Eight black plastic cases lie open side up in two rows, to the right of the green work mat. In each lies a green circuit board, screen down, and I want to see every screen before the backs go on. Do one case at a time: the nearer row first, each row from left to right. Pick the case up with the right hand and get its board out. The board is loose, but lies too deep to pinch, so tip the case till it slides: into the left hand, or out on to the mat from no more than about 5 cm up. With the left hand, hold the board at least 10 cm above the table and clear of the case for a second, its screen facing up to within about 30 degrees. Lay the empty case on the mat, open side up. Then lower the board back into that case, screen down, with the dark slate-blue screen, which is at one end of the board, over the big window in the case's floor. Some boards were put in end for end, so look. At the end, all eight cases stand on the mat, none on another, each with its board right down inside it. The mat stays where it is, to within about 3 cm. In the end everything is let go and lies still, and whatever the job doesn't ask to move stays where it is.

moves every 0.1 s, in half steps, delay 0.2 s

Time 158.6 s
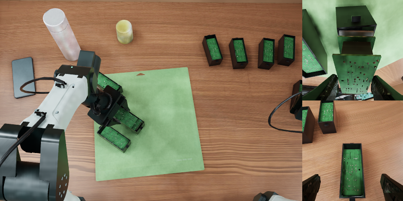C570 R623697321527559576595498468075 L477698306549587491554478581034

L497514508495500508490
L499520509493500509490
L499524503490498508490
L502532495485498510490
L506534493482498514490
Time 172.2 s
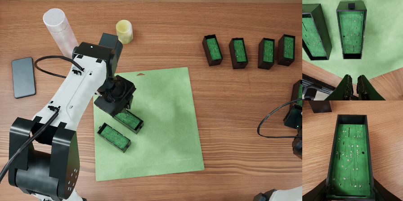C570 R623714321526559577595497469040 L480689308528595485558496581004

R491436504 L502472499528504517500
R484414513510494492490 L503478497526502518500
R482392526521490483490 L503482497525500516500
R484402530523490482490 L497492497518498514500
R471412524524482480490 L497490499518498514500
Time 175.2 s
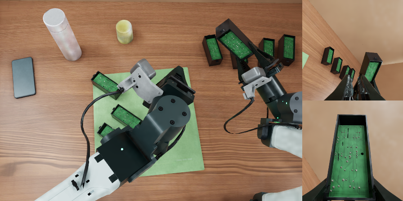C570 R555650339445473579562423516040 L513636315530526592546412510004

R421428518539470474490 L517514528515484494500
R422430515537470473490 L518514530514486492500
R427428511534474476490 L518514536509488496500
R436426508531480481490 L515518539503490501500
R445432507527484485490 L514514542501490502500
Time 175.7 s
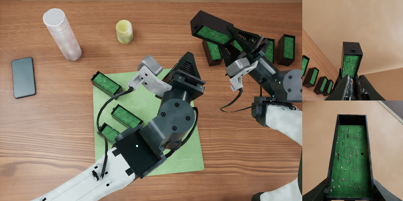C570 R539639342426469559544411509040 L518629320526505596531405496004

R455440507522488489490 L515496537504492499500
R470452505517494495490 L505494530504492499500
R478454504513498499490 L499502530501492502500
R481454505509500501490 L498506533499494503500
R481448507507500502490 L498506533499494503500
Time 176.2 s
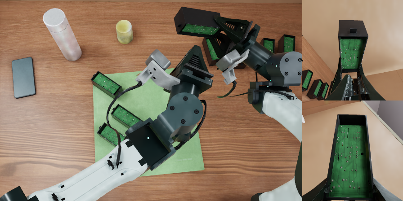C570 R531633343417471548535406503040 L521629323526502597530405494004

R484442504510502503490 L500508532500494504500
R486438501510502505490 L503510529
R485434499512502504490 L505510528
R487430499512504504490 L505508528
R491430499513504506490 L504508526
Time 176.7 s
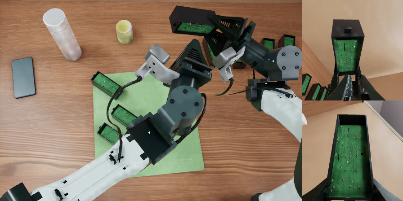C570 R528633344416473547533406506040 L520628326523501597529405494004

R494432496515506505490 L502512523
R497432497516506507490 L504514520
R498434494513506506490 L503516518
R499434496513506506490 L503516518
R499434496514506508490 L503516518
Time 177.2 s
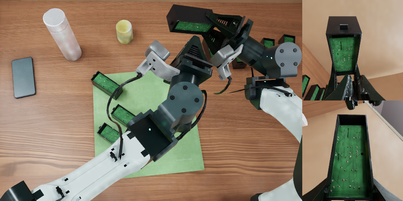C570 R527632344415474546532406506040 L521627328523501597529405494004

R500442494513504506490 L503514514
R501466497506504504490 L501506508
R502486499
hold
hold
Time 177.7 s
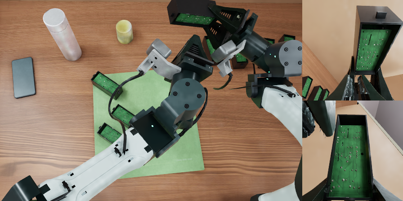C570 R527624344417469546535406499040 L521629330522502597531405495004

hold
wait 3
L500500504499498498500
L500498511
L499498515499494498500
L499498513497494499500
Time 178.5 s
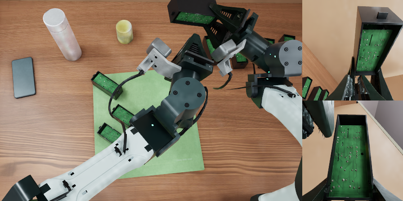C570 R527624344417469547535406500040 L521628330522502598531405495004

L498500507
L495500504
L494500502
L494502500
L496502500
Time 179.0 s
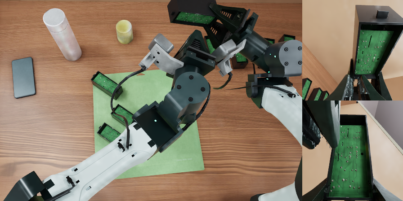C570 R527624344417469547535406500040 L522628332521503598532405496004

L496502500
L496502500
hold
hold
hold
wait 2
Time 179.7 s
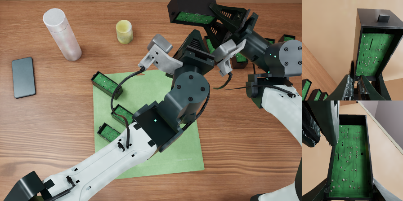C570 R527624344417469547535406500040 L521628333520503598531405497004

hold
R500500500514504492490
R498500501530510484490
R498500501546516474490
R498500501556520467490
R500500500562522465490
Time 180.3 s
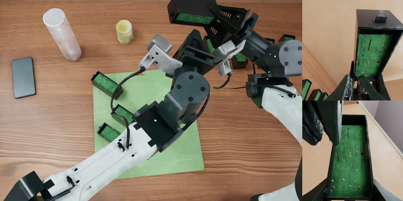C570 R527624344417469547532405493040 L521628333519503598531405497004

R500498500565522464490
R500498500560520466490
R500498500557520469490
R500498500541514478490
R500498500527510485490
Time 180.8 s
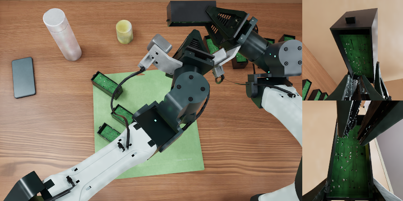C570 R526625343417470546511409459040 L521628333519503598531405497004

R500498500504500499490
R500498500485494510490
R500498500469488519490
R501498502456484526490
R500498500451482530490
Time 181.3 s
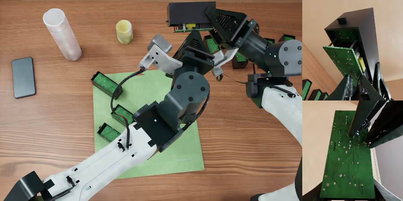C570 R526625343417470546506412453040 L521628333519503598531405497004

R500498500448480531490
R501498502451482528490
R501498502454482526490
R501498502469488519490 L500492496500500500517
R500498500481492512490 L500482494500500500517
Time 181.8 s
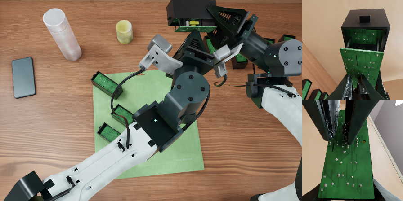C570 R526624344417470546525405482040 L521628333519503598531405497004

R500498500491496505490 L498472494503498497540
L497458497506496493540
L497454497505496492531
L496462495506498493512
L498470494504498494500
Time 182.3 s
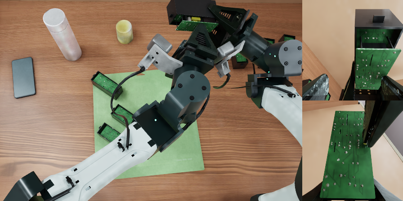C570 R526624344417469547531405493040 L521629333519505598532405498056

L498474494504498494500
L498472494504498494500
L498472501504500494500
L497476508
L496482512
